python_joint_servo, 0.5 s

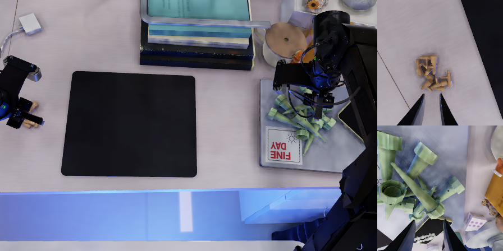R joints -5 110 95 -66 14 -83, 394 -376 107, 9 -27 -96, 97 -20 15, 33. L joints -1 93 62 -41 4 20, 344 278 58, 26 -10 -96, -38 -92 -1, 17. Camera 1 4 849, 38 -11 -92, -1 -99 11
right.servo_j([-0.093, 1.922, 1.655, -1.154, 0.251, -1.446])
right.gripper.move(0.033)
left.servo_j([-0.022, 1.628, 1.083, -0.710, 0.077, 0.354])
left.gripper.move(0.017)

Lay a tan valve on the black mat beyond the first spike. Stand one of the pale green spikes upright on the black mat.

right.servo_j([-0.093, 1.917, 1.652, -1.157, 0.257, -2.030])
right.gripper.move(0.032)
left.servo_j([-0.014, 1.652, 1.083, -0.680, 0.105, 0.398])
left.gripper.move(0.016)
